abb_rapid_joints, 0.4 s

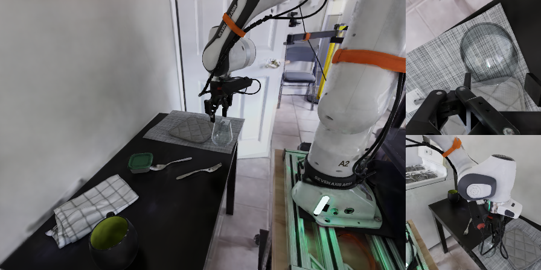R joints -23 -2 -12 -149 0 148 -5, 366 -251 133, 2 0 -100, 50 86 1, 68. Camera 182 496 534, 28 -80 -53, -95 -30 -4
MoveAbsJ [-22.8,-2.2,-12.0,-149.0,-0.1,148.4,-4.6], vmax, fine, tool0;
g_MoveTo 67.5;

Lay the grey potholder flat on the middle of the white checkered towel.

MoveAbsJ [-19.7,4.5,-10.3,-137.3,0.7,142.5,-5.6], vmax, fine, tool0;
g_MoveTo 45.4;
